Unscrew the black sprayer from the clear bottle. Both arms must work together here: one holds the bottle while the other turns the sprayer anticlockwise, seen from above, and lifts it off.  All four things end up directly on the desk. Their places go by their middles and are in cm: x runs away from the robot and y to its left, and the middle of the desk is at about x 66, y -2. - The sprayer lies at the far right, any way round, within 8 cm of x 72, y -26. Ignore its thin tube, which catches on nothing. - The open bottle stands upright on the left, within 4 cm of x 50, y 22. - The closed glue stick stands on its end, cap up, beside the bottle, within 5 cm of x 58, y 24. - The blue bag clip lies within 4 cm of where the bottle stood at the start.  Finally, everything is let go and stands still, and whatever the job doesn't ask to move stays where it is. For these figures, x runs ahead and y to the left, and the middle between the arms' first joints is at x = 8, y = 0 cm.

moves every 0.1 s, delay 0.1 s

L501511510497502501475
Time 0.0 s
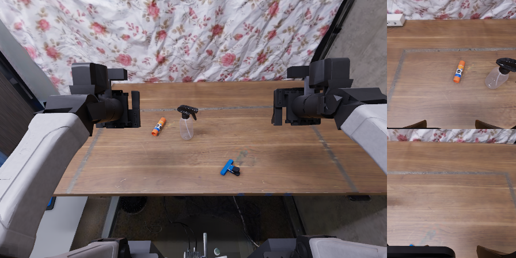C546 R569604358499566575600500501072 L444601356499563577600501500073

L503523519494505501475
L504534528490507501488
L505535522490507501508
L506534523490508501500
L506531525492508502500
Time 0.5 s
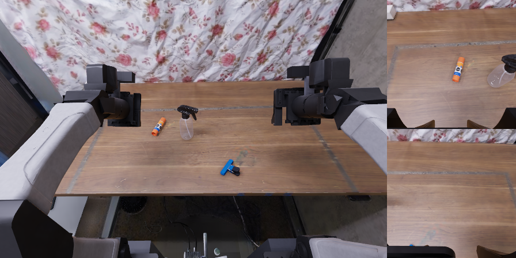C546 R569604358499566575600500501072 L445610363501569572600502496048

L506535530491509502500
L505532522491508501500
L506533522490508501500
L507532525491509501500
L508536528490510501500
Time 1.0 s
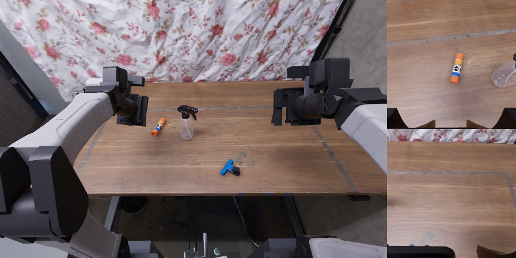C546 R569604358499566575600500501072 L445620373504576565599503489047

L508535519490509501500
L508536519489509501500
L509536521489509501500
L509539526490510501500
L509537518490509501500
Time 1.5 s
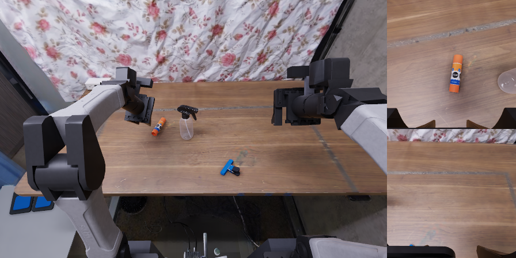C546 R569604358499566575600500501072 L446631384508582556598504481047

L508535514490508500500
L508529513491507500500
L508526513493507500500
L508526510493506500500
L508525506493506500500
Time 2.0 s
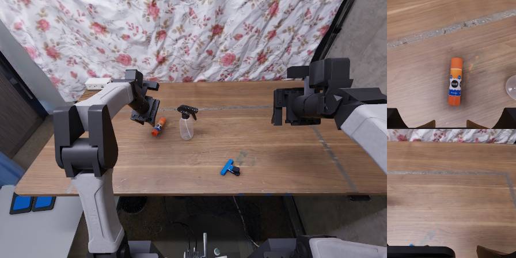C546 R569604358499566575600500501072 L447640391510587548597503475047

L507523505493505500500
L506522503494505500500
L506521503495505500500
L507522502494505499500
L507522502493504499500
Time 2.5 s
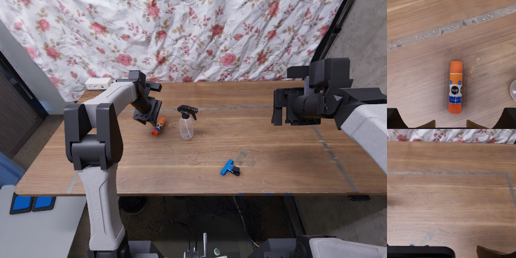C546 R569604358499566575600500501072 L448643395511588545596503471047

L507521501494504499500
L506519499495503500500
L506517497495503500500
L506515497496503499500
L506516496496503499500
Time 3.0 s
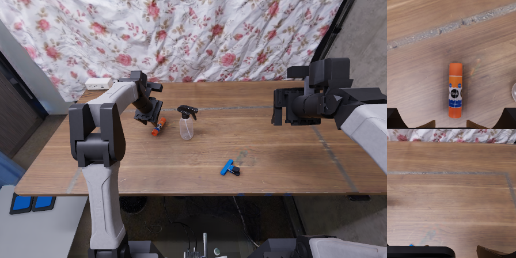C546 R569604358499566575600500501072 L448645396512589544595502470047

L505517496495503499500
L505515496496502500500
L504511497497501500500
L502503498
hold
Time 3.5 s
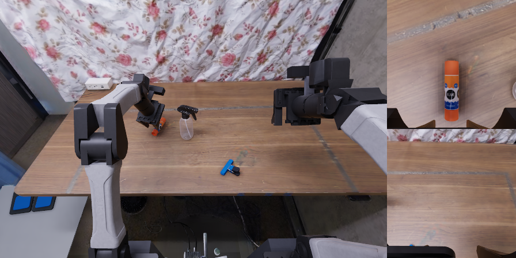C546 R569604358499566575600500501072 L450649395513591540595501468047

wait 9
L502508509
L505515516
L507519522
L507515518
L508510517
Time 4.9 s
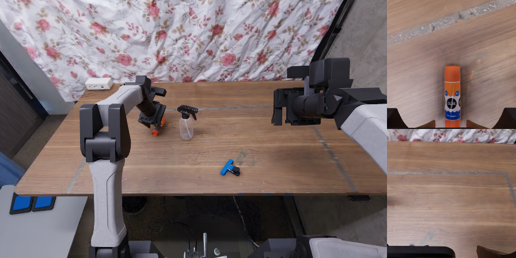C546 R569604358499566575600500501072 L450653398513591539595500468047

L507505518
L507504519
L506506515
L505508512
L505508512
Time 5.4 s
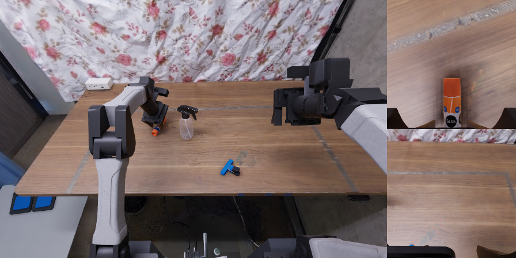C546 R569604358499566575600500501072 L452656403513591539594500467047

L505506513
L505506513
L505505511
L504503508
L503502506
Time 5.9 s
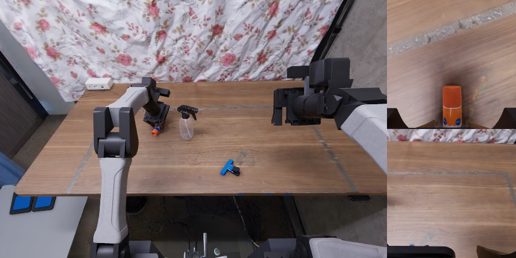C546 R569604358499566575600500501072 L453659405514591539594500467047

L503501506
L503501506
L503501506
L502501504
L501501502
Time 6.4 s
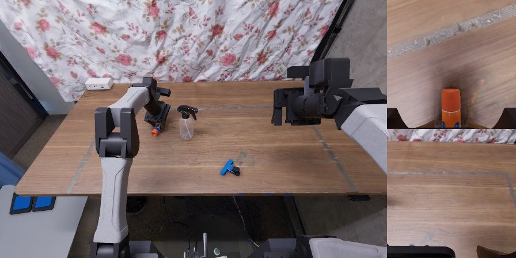C546 R569604358499566575600500501072 L454659407514591540594500467047

hold
L498500501
hold
hold
hold
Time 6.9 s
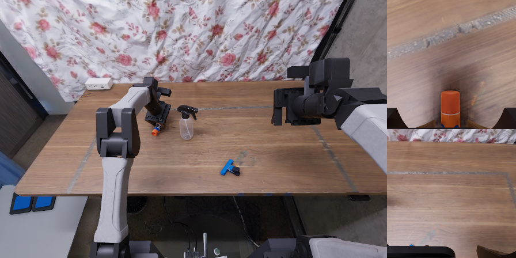C546 R569604358499566575600500501072 L454659407513591540595500468047

hold
L499500500500501500465
L499500500500501500465
L499500500500501500479
L500500500500500500490
L500500500500500500490
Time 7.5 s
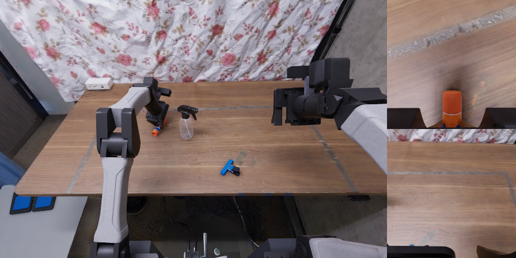C546 R569604358499566575600500501072 L454659407513591540595501468023

L500500500500500500490
L496490495
L493480491
L490476477
L487472465
L487472470
L487472471505500499490
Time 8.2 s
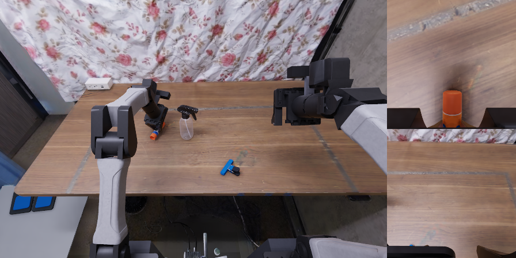C546 R569604358499566575600500501072 L452658399512593535595500467023

L487475468506501499490
L488478458504501499490
L489481458504501499490
L489483458504501498490
L490485457504501498490
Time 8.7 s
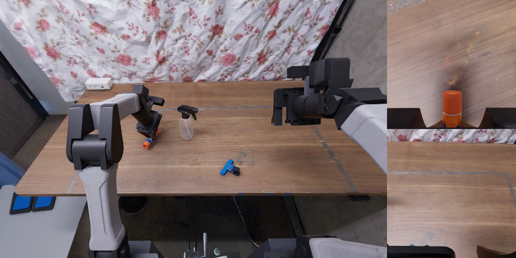C546 R569604358499566575600500501072 L448656385511592536595501468023

L492493468504501498490
L495500479504501498490
L499505490504502498490
L500508491503501498490
L500501494503501498532
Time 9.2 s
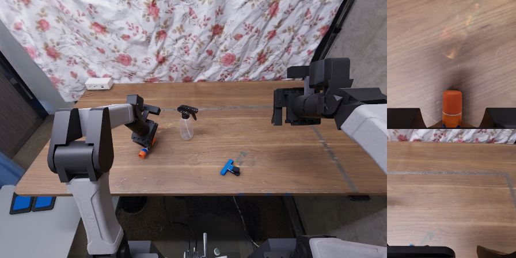C546 R569604358499566575600500501072 L445659376512592538595501468023

L500500494502501499532
L500498492501501499524
L500496494
L503486495497501500506
L506476497492500502508
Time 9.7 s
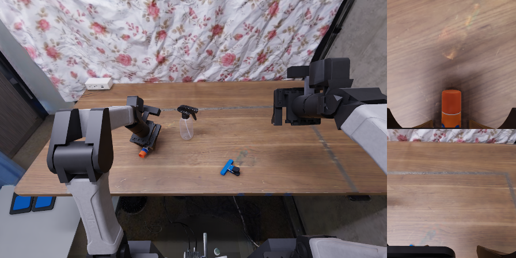C546 R569604358499566575600500501072 L445660375512592538595501468056

L506473504489500504505
L505477513490500506500
L504491507487500507500
L501501502484499508500
L499507502484499509500
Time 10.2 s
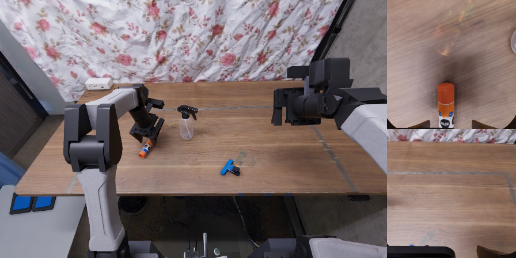C546 R569604358499566575600500501072 L447652374508598516594498466063

L498510503485499509500
L499510504490499507500
L499509504494499505500
L499507502497499504500
L500506502497499504500
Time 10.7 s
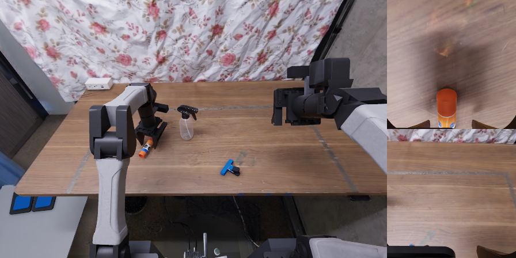C546 R569604358499566575600500501072 L446657375500600497594499467063

L501506500497499503500
L502508501497499503500
L502505499498499502500
L501502500
hold
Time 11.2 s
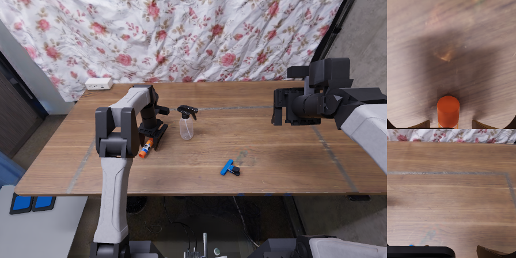C546 R569604358499566575600500501072 L446660375498600492594500467063

L502498500
L502498500
L502498500
L502498500
L501498500
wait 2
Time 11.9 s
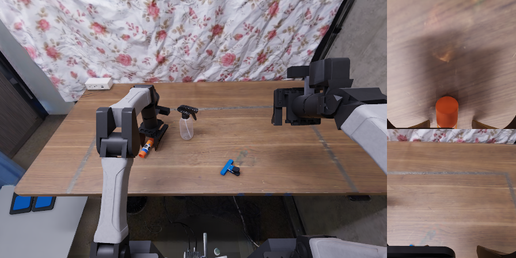C546 R569604358499566575600500501072 L447660375497600492595501468063

hold
L500498500500500500460
L500499500500500500460
L500499501500500500465
L500499501500500500486
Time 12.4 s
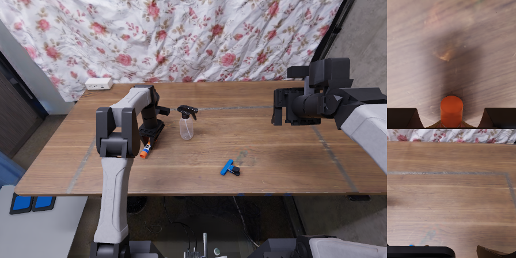C546 R569604358499566575600500501072 L446660375496600492595501468025

L500499501500500500489
L500501500500500500490
L500501500500500500490
L500489499506499499490
L500476498512498497490
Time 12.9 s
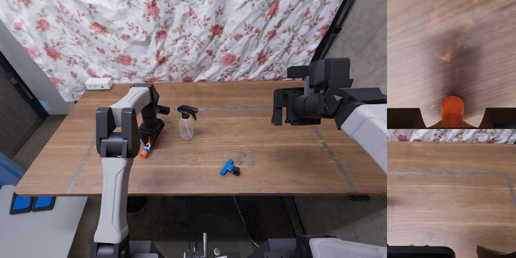C546 R569604358499566575600500501072 L446659375496600493595501468023

L499463497517497496490
L500454499520497495490
L501453504523496495490
L501458503523496494490
L500466502521496494490
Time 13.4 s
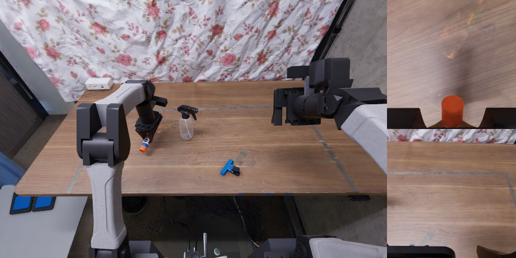C546 R569604358499566575600500501072 L447648377498598518595507471023

L498471500519496493490
L497477501518496493490
L497479502519496493490
L498484503519496494490
L499487503519496494490
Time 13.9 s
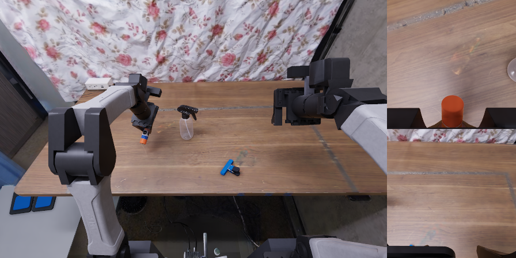C546 R569604358499566575600500501072 L447640382502589546597510477023

L499491502518496493490
L497493501518496493490
L497494502518496493490
L497494502518497494490
L497494502518497494490
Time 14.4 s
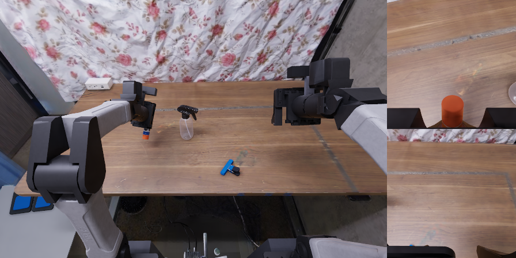C546 R569604358499566575600500501072 L447638388503571570598510485023

L497494501518497494490
L497494501518497494490
L497495501518497494490
L496495501518497494490
L496496500518497495490
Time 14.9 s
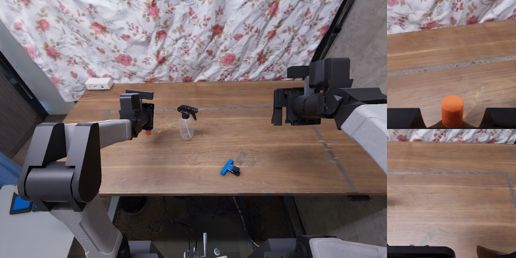C546 R569604358499566575600500501072 L447637394504547588599508492023

L495499501519496495490
L494504502519496494490
L494520501514496495490
L494537497508496495490
L493537493501497497490
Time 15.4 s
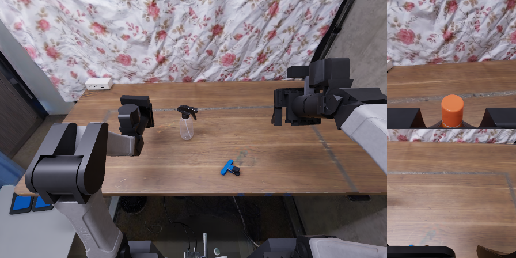C546 R569604358499566575600500501072 L448631399503513599600504496023

L493532492498497498490
L494521494500498499490
L494518494501498499490
L494522492
L494523492498498499490
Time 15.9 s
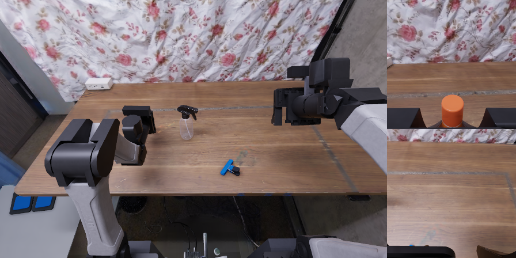C546 R569604358499566575600500501072 L447639399502509600600501498023

L494520493
L494519493499498500490
L494519492
L494515492
L494512492
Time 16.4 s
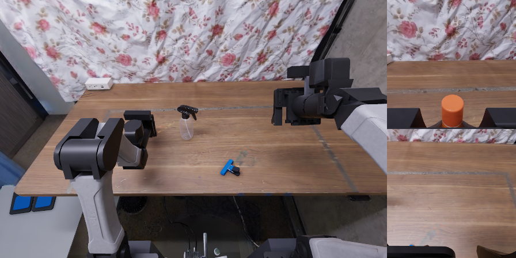C546 R569604358499566575600500501072 L447643399502508600600501498023

L494509492
L495509492
L494509492
L495509493
L495507495
L495504497
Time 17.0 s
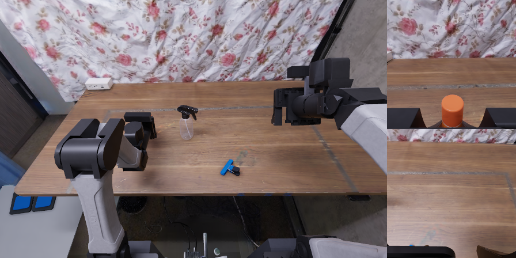C546 R569604358499566575600500501072 L447645398501509600600501499023

L496502498
L498501499
hold
hold
hold
L500500500501500500540
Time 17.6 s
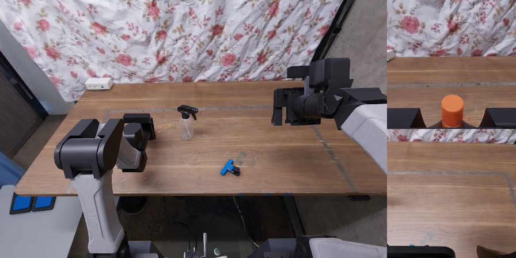C546 R569604358499566575600500501072 L446646397500510600600501500023

L500500500501500500540
L500501497500500500540
L500503495499500500521
L502498482
L503491470
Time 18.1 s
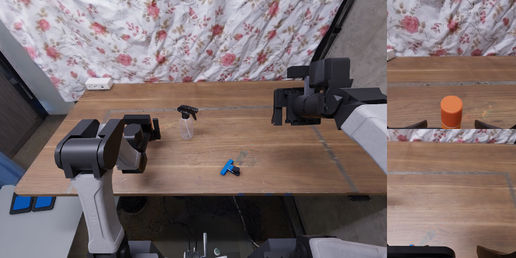C546 R569604358499566575600500501072 L446647396500510600600501500073

L503486474
L514474480505504500500
L525471482506506499500
L538479483505510499500
L548484489504512500500
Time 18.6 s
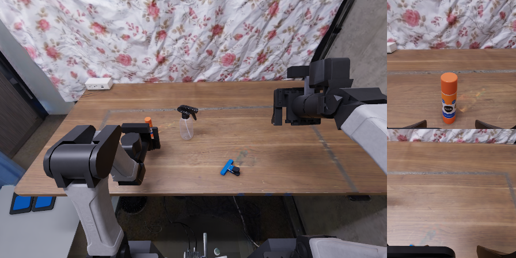C546 R569604358499566575600500501072 L448648384502514599600501498073

L545487494503512500500
L545488495503512499500
L545489496503511499500
L546490496503512499500
L534490497503509499500
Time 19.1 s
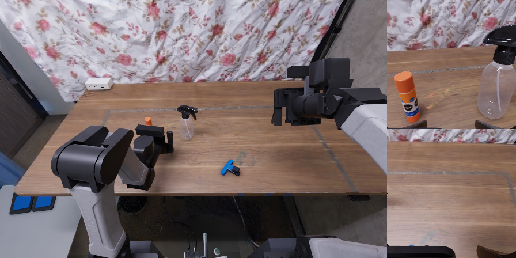C546 R569604358499566575600500501072 L465648381517514598599501483073

L528491499503507499500
L526492500502507499500
L528494500502507499500
L525494501502506499500
L523495502502506499500
